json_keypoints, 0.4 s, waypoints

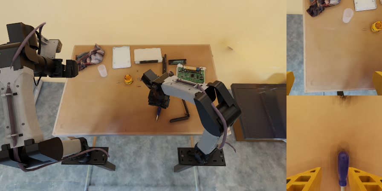R 251 -76 43, 10 1 -100, -26 -97 -4, 31. L 268 309 319, 48 -2 -88, -2 -100 1, 94. Camera -116 -21 846, 46 2 -89, 1 -100 -2
{"right": {"points": [239.0, -76.8, 162.7, 257.3, -50.7, 44.2, 244.1, -100.5, 42.4]}, "left": {"points": [210.5, 311.6, 424.6, 266.6, 252.2, 319.8, 268.8, 366.2, 318.5]}}

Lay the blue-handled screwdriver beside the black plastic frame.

{"right": {"points": [232.1, -80.7, 135.0, 242.2, -58.2, 14.8, 229.1, -107.6, 15.3]}, "left": {"points": [210.5, 311.5, 424.7, 266.6, 252.2, 319.9, 268.9, 366.2, 318.6]}}
